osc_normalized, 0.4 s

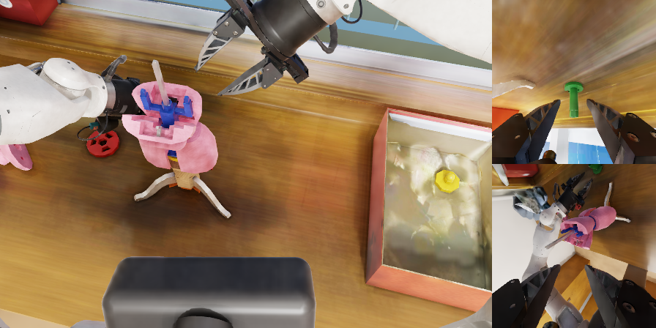R 389 26 391, -20 75 -63, -34 -65 -68, 45. L 593 167 62, 46 -54 -71, 77 64 1, 48. Camera 0 -25 854, 49 2 -87, 2 -100 -1

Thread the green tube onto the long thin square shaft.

[0.000, 0.000, 0.000, 0.000, 0.000, 0.000, -0.12, 0.065, -0.086, -0.108, 0.000, 0.000, 0.000, 0.07]
